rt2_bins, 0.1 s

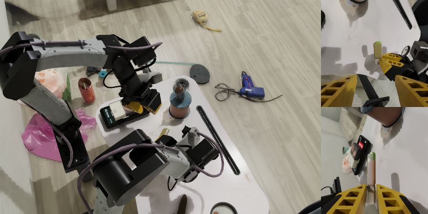R 269 39 350, -4 83 -55, 41 -49 -77, 12. L 251 124 429, 26 -45 -85, 55 -66 51, 55. Camera 73 -411 1346, 20 49 -85, 92 -38 0

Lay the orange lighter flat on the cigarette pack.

0 126 129 129 129 131 125 238 128 128 128 128 128 128 109
